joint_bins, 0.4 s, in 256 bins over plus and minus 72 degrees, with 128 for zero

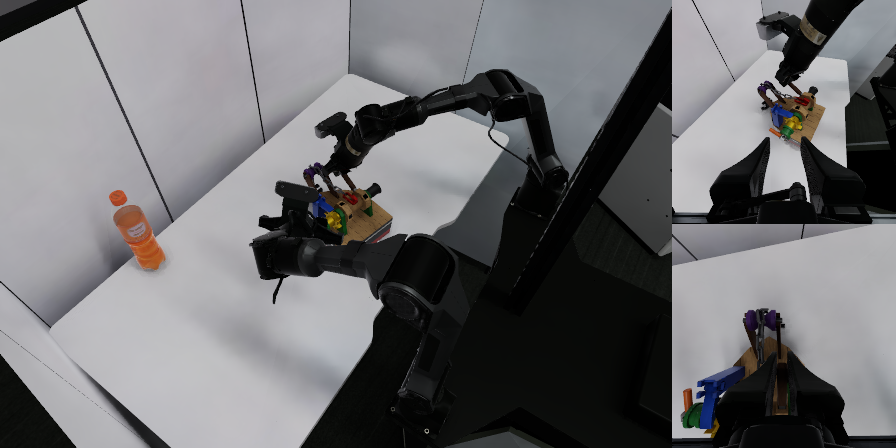R joints 45 122 -103 -26 64 67, 410 -35 155, 45 -10 -89, -23 -97 -1, 11. L joints 6 91 -58 -64 63 111, 341 165 210, 26 -77 -58, -95 -32 -1, 39. Camera -38 620 937, 36 -51 -78, -82 -57 0

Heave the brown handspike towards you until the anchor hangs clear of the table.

138 118 137 120 131 140 13 128 128 128 128 128 128 102
